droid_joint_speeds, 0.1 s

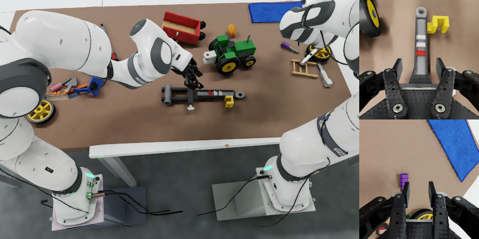R joints 5 -3 -17 -144 12 173 -74, 576 -535 124, 52 -6 -85, 67 -59 45, 33. L joints -37 5 -25 -131 -57 156 87, 331 -99 108, -4 -61 -79, -100 3 3, 57. Camera -235 17 914, 44 -3 -90, -6 -100 0

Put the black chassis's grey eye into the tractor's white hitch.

[0.00, 0.00, 0.00, 0.00, 0.00, 0.00, 0.00, 0.61, -0.02, 0.04, -0.03, 0.02, -0.03, 0.05, 0.08, 0.35]
